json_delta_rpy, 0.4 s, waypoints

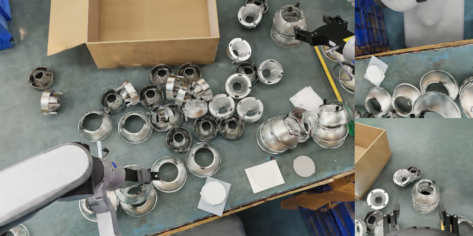R 567 -353 181, 80 17 -58, 23 -97 2, 69. L 288 91 95, 0 -35 -94, -1 94 -35, 8. Camera 174 32 874, 30 -5 -95, -16 -99 0

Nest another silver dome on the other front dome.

{"left": {"position": {"x": -24.0, "y": -4.4, "z": -19.9}, "rotation": {"roll": -0.1, "pitch": 0.4, "yaw": -0.1}, "grip": 0.00}}
